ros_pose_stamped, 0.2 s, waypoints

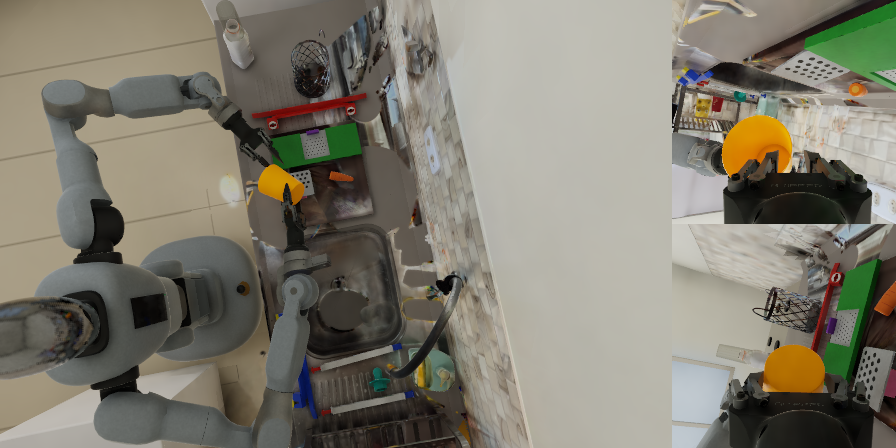R 470 248 175, 9 96 -27, 23 -28 -93, 72. L 439 337 143, 55 -83 -13, 81 56 -16, 32. Camera 537 16 1456, 3 9 -100, 98 -19 1
right_pose: {position: {x: 0.4700, y: 0.2483, z: 0.1751}, orientation: {x: -0.794, y: -0.069, z: -0.106, w: 0.594}}
right_gripper: {position: 0.0723}
left_pose: {position: {x: 0.4391, y: 0.3369, z: 0.1427}, orientation: {x: 0.300, y: 0.688, z: -0.357, w: 0.556}}
left_gripper: {position: 0.0317}

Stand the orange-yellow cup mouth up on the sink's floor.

right_pose: {position: {x: 0.4700, y: 0.2480, z: 0.1745}, orientation: {x: -0.795, y: -0.072, z: -0.107, w: 0.593}}
right_gripper: {position: 0.0312}
left_pose: {position: {x: 0.4453, y: 0.3276, z: 0.1394}, orientation: {x: 0.301, y: 0.688, z: -0.358, w: 0.555}}
left_gripper: {position: 0.0300}
